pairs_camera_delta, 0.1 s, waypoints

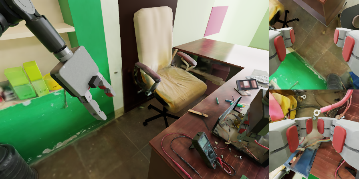R 520 226 621, 20 69 69, -52 68 -53, 21. L -123 73 575, 33 65 68, -24 76 -60, 106. Base. Camera 607, 0 -82 -58

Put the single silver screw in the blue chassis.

R: position x=-16 y=+3 z=-12 rotation rx=-0.6 ry=-0.8 rz=-0.1 grip=+3 | L: position x=+0 y=+0 z=+0 rotation rx=-0.1 ry=-0.5 rz=-0.4 | base forward=+0 left=+0 turn_left=+0.0
